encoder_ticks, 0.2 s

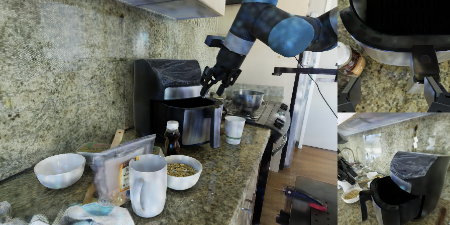R joints -212 -105 129 -143 -86 -7, 467 -112 253, 45 -19 -87, -40 -91 0, 64. Camera 221 532 357, 52 -82 -25, -84 -54 2
-363,853,3513,426,1072,1969,64

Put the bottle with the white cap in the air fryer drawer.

-294,920,3467,442,995,2136,64
